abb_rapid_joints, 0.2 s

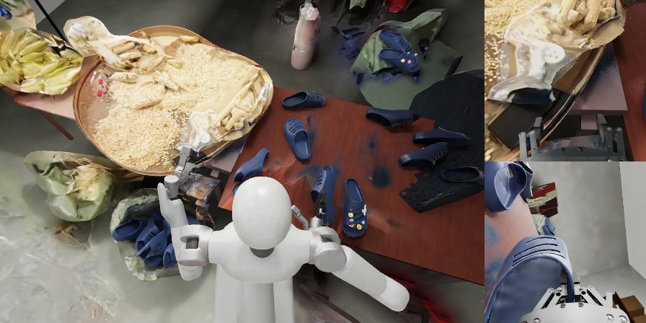R joints -36 51 -32 -113 -19 36 -65, 320 -320 173, 97 -25 7, -11 -17 98, 7. L joints 4 16 -21 -117 12 55 -51, 462 317 203, 78 -22 -58, -27 -96 0, 70. Camera -155 39 1390, 47 3 -88, 3 -100 -2
T_ROB_R: MoveAbsJ [-36.2,51.1,-32.1,-112.9,-19.3,36.0,-65.0], vmax, fine, tool0;
T_ROB_R: g_MoveTo 7.3;
T_ROB_L: MoveAbsJ [3.7,15.7,-21.4,-116.6,12.4,55.4,-51.2], vmax, fine, tool0;
T_ROB_L: g_MoveTo 70.4;

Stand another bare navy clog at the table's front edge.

T_ROB_R: MoveAbsJ [-40.2,51.9,-26.3,-115.1,-11.5,24.1,-66.3], vmax, fine, tool0;
T_ROB_R: g_MoveTo 0.0;
